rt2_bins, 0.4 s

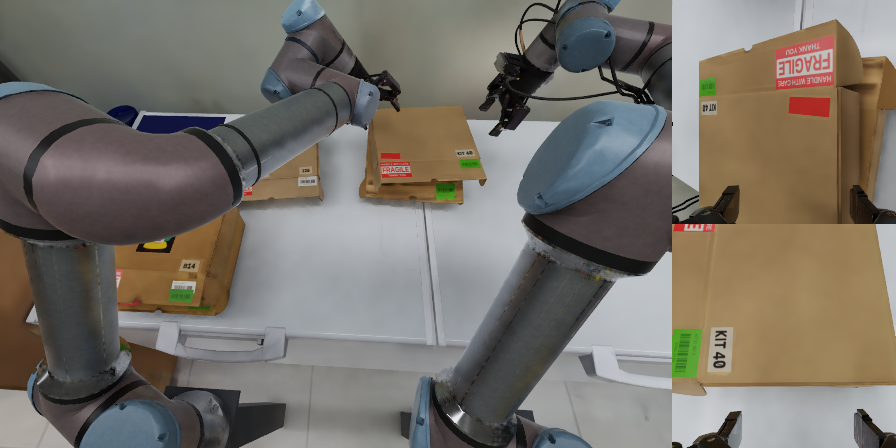R 730 -346 177, -2 26 -97, 100 9 1, 88. L 704 -67 205, 6 -58 -81, -7 81 -59, 88. Camera 75 2 750, 50 5 -87, 6 -100 -2

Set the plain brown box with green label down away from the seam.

0 127 132 93 128 129 129 0 127 123 85 128 128 130 0
